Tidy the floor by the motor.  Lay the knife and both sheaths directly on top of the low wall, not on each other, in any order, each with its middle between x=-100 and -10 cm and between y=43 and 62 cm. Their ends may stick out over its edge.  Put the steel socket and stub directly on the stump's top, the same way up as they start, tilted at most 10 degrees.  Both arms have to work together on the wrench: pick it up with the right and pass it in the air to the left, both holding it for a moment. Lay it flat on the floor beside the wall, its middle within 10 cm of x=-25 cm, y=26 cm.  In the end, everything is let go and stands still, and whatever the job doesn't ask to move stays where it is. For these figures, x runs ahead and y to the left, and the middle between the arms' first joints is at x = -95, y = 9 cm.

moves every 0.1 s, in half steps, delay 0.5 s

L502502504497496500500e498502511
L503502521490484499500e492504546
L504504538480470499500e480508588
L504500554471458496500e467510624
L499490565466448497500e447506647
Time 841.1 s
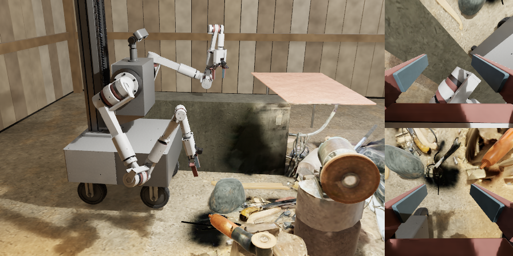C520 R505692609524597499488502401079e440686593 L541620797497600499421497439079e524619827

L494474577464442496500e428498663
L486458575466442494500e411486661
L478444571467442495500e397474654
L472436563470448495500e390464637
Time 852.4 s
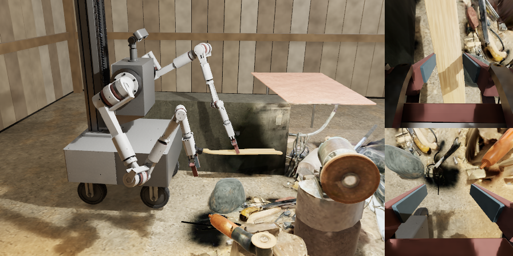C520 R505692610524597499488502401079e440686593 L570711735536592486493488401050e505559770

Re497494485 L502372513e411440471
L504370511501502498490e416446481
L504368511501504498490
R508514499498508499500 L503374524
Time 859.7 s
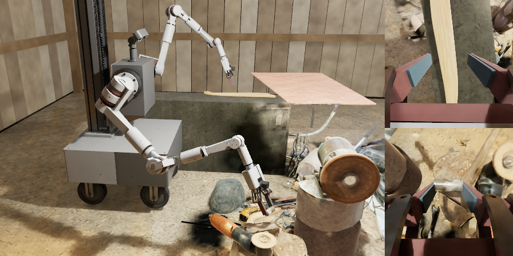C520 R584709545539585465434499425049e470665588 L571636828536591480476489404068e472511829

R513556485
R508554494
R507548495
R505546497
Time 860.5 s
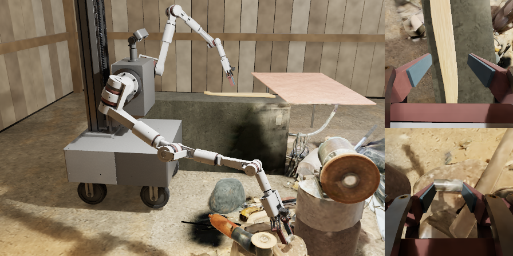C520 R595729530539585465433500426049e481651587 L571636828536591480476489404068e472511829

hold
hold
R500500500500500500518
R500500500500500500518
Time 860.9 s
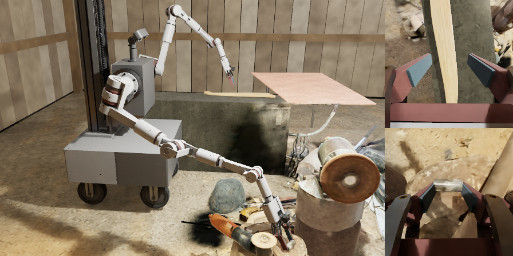C520 R596732529539585465433500425049e483648587 L571636828536591480476489404068e472511829

R500500500500500500516
hold
hold
hold
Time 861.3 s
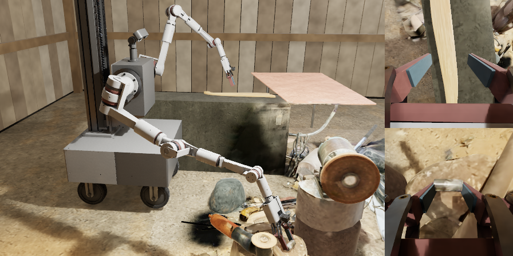C520 R596732529539585465433500425049e483648587 L571636828536591480476489404068e472511829

hold
hold
hold
R495474503
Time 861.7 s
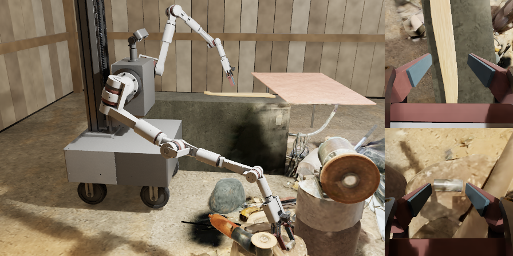C520 R596732530539585465433500425065e482650587 L571636828536591480476489404068e472511829

R488448505
R481416510
R475392513
R466404542
R457424571
R452464596
R451494609
R448506616
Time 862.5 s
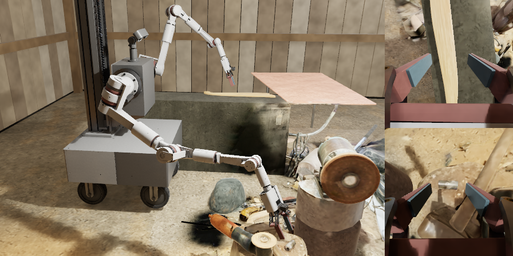C520 R592715532539585465434499425065e477656586 L571636828536591480476489404068e472511829

R448508616
R449508617e466550552
R449512617e467546556
R452526617
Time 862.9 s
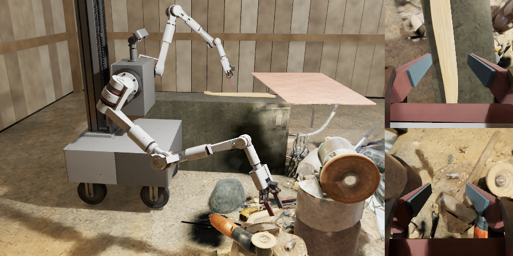C520 R582704551539585464433500426065e469666590 L571636828536591480476489404068e472511829

R453540613
R457562603505508504500
R459580597508514507500
R465594583506516505500
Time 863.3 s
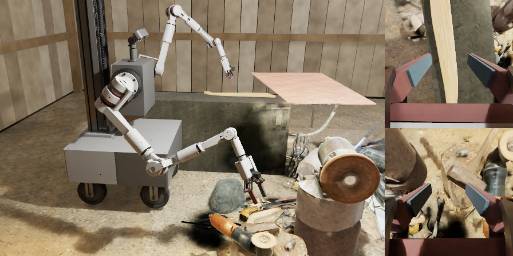C520 R571705576539585464433500426065e461677599 L571636828536591480476489404068e472511829

R470606572506516505500
R474610564506516508500
R477610557506516508500
R488606532505510504500
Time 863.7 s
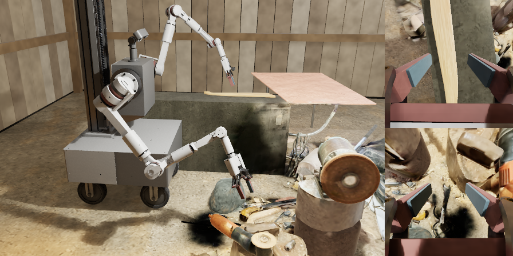C520 R562718598536586464428501430065e455684611 L571636828536591480476489404068e472511829

R497604513
R501596496
R505592485
R506572487
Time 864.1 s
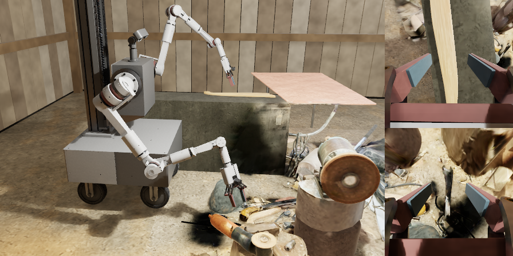C520 R556741611527589464420500440065e451688621 L571636828536591480476489404068e472511829

R503554490
R502528494
R500506497
hold
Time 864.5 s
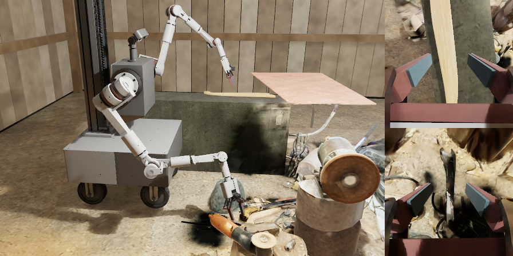C520 R556765611526590464419500441065e450689624 L571636828536591480476489404068e472511829

hold
hold
R500520500
R500540503
